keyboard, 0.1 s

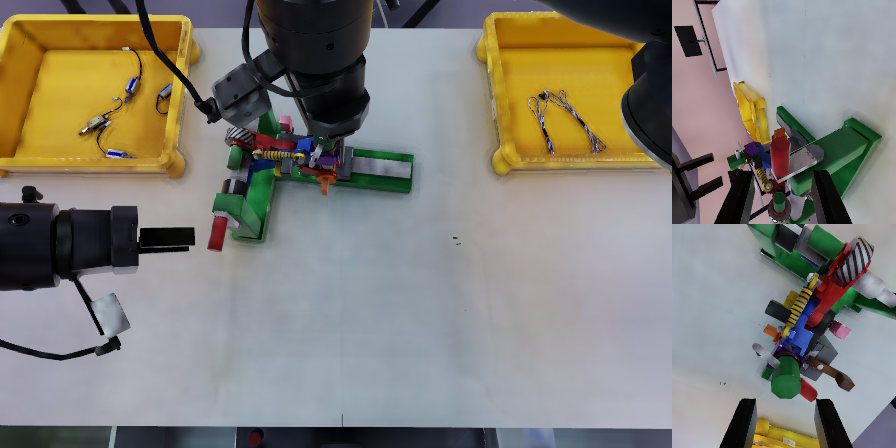R -14 373 243, 1 100 0, -39 0 92, 40. L -185 436 111, 86 48 16, -49 87 6, 39. Camera 602, 0 96 29, 100 0 0

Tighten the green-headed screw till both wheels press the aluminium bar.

R> a1 f4 s1
